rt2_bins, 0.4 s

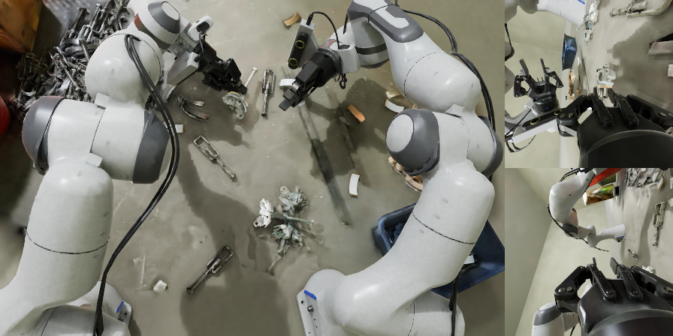R 475 -151 209, -69 70 17, -25 -1 -97, 38. L 562 -63 56, -50 -77 -39, 5 43 -90, 31. Camera 120 109 1047, 22 -20 -96, -4 -98 19

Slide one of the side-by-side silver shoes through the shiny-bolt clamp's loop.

0 128 128 128 128 128 128 145 128 128 120 127 128 127 255
